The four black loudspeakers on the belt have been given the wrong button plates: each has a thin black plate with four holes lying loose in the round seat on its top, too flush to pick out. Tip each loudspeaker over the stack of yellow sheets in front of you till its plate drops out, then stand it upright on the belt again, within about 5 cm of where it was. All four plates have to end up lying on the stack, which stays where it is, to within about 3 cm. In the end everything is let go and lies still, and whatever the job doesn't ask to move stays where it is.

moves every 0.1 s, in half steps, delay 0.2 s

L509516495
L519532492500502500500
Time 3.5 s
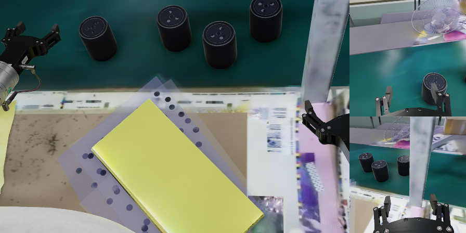C559 R533661346480525595598498521071e516642208 L401666406518529594598501481071e380660266

L531552486500504500500
L534560484500504500500
L535562486498504498500
L531554488e496500496
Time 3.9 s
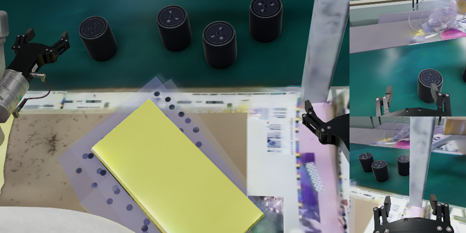C559 R533661346480525595598498521071e516642208 L405672405520528594598501479071e380660264

L527544493500504500500e490498501
L525542493
L522536497500504500500
L520528500
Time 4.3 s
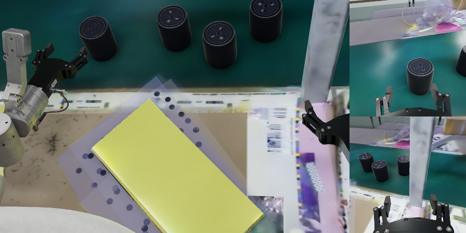C559 R533661346480525595598498521071e516642208 L411682403523528593597501476071e381660263

L512516501
L510514503500502498500e489498509
L511514505502504498500e487498514
L507512505
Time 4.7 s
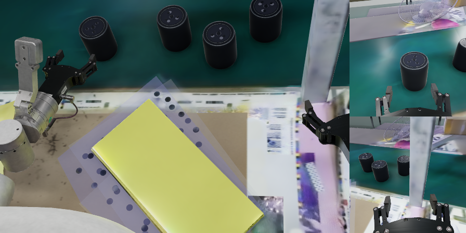C559 R533661346480525595598498521071e516642208 L415687403524527593597500475071e381660264

L509510505
L509508507500502500500
L509508505
L507504507
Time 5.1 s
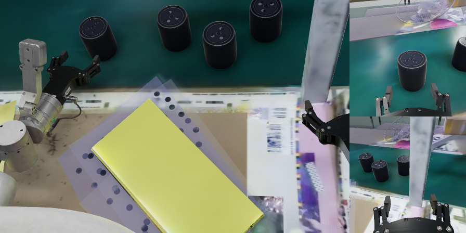C559 R533661346480525595598498521071e516642208 L416690404526527593596500473071e380660266

L507504511e494498515
L505502507e491498513
hold
hold
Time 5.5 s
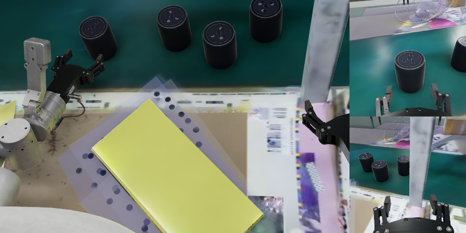C559 R533661346480525595598498521071e516642208 L417691405527527593596500472071e380660268

hold
L509500521
L519500542
L522496554
L520496554
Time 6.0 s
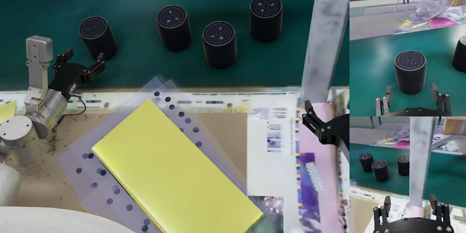C559 R533661346480525595598498521071e516642208 L418692408526527593596500472071e381659271

L515504545
L514510535
L511514527e498490534
L510510521e494490531
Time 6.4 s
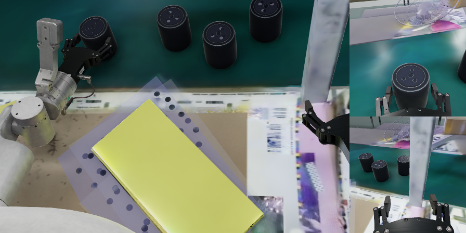C559 R533661346480525595598498521071e516642208 L421692418526527593596500473071e384658280

L504508514
L501506510
L501502506500502500460
L500500502500502500460
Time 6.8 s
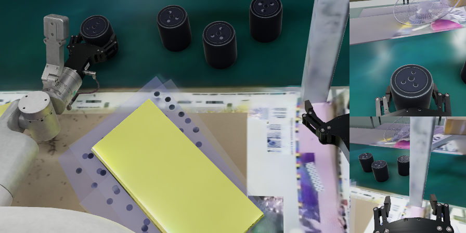C559 R533661346480525595598498521071e516642208 L422694421526527593596500473071e384657285

L502500500500500500460
L502500500500500500460
L500500500500500500460
L498488500
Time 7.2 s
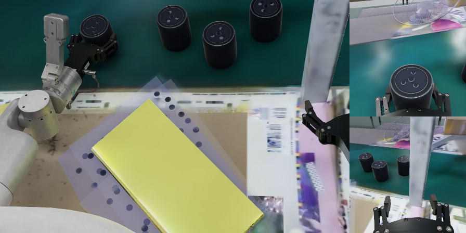C559 R533661346480525595598498521071e516642208 L422694422527527593596500472070e384657286

L498476498
L498458496
L495450495
L495454495
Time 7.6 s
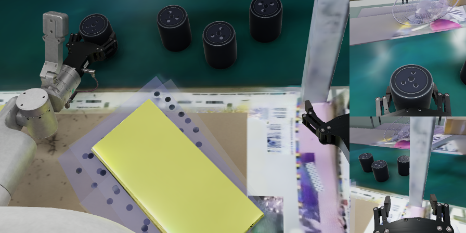C559 R533661346480525595598498521071e516642208 L423692421527528592596500472070e383657285

L495464495
L496480496
L498490500e488498501
L498496500e490498503
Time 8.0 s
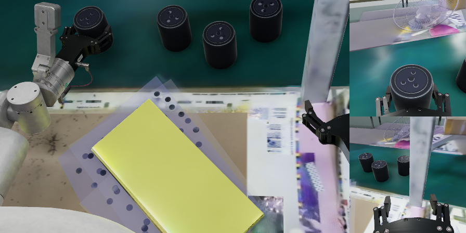C559 R533661346480525595598498521071e516642208 L422685420527527592596500472070e381657283

L500492502
L500492504
L500492502
L500494502
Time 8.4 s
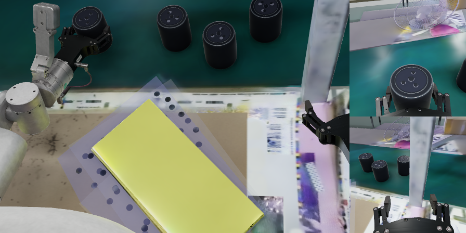C559 R533661346480525595598498521071e516642208 L422685420527527592596500472070e380657283

hold
hold
hold
L500496482504506514490
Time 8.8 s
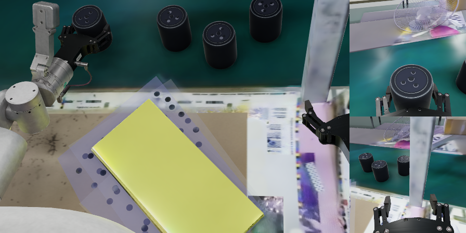C559 R533661346480525595598498521071e516642208 L422684420527527592596500472070e379657282

L500494464509512527490
L503500441510516531490
L508502429507516529490
L506504451504510518490
L506506451504508516490
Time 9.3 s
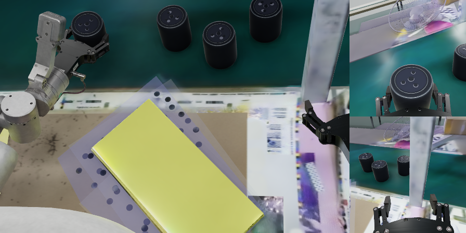C559 R533661346480525595598498521071e516642208 L422682412530526592592519464070e373657278

L509504437506508519490
L512508428506510519490
L512510426507512521490
L512508426509512523490
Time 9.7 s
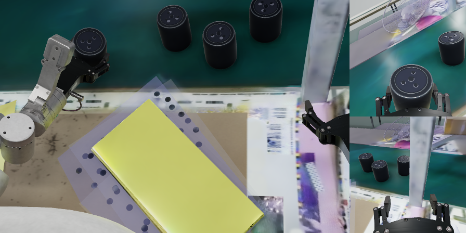C559 R533661346480525595598498521071e516642208 L424682400533526591585533460070e366656270

L511508436506510519490
L511508438507512523490
L510506432509514529490
L510508434511514529490
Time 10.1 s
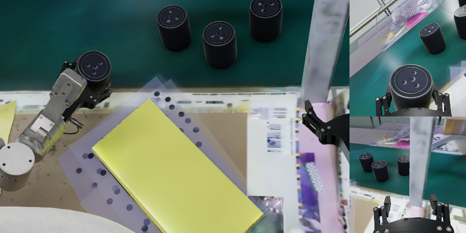C559 R533661346480525595598498521071e516642208 L426683387536526590575549456070e359653262

L511508440511514529490
L508508449512516531490
L507508453514516531490
L506506461513514529490
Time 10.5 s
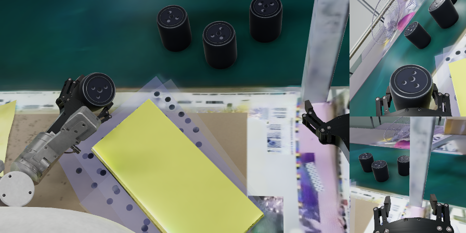C559 R533661346480525595598498521071e516642208 L429684375540526588558567454070e352648258

L506506465511514529490
L502504482508508517490
L502504484508510517490
L502502482510512521490
